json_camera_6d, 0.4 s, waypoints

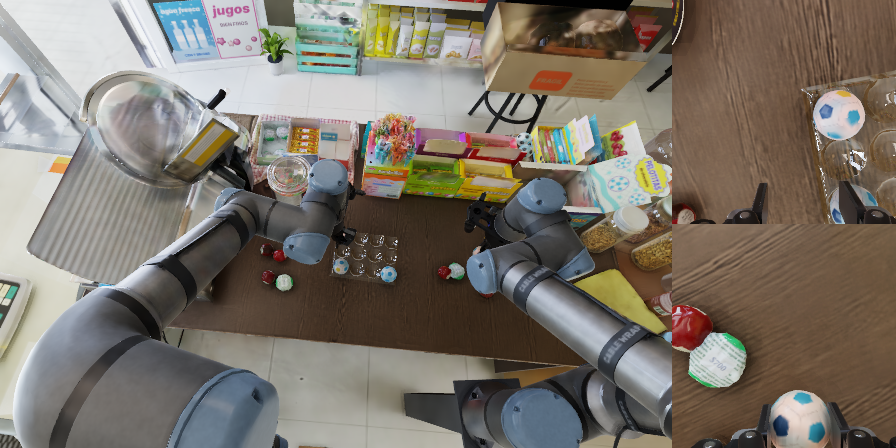R 395 79 950, -2 43 90, 50 -78 38, 41. L -21 46 935, -2 44 90, 95 28 -11, 52. Camera 939, 2 -43 -90
{"right": {"position": [0.395, 0.079, 0.950], "rotation": [-0.865, -0.459, 0.205, 0.502, -0.776, 0.381], "gripper": 0.041}, "left": {"position": [-0.021, 0.046, 0.935], "rotation": [0.305, -0.852, 0.425, 0.952, 0.284, -0.115], "gripper": 0.052}}

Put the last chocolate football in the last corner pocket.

{"right": {"position": [0.277, 0.044, 0.929], "rotation": [-0.869, -0.452, 0.203, 0.495, -0.779, 0.384], "gripper": 0.030}, "left": {"position": [-0.127, 0.129, 0.898], "rotation": [-0.332, -0.852, 0.404, 0.943, -0.291, 0.162], "gripper": 0.052}}
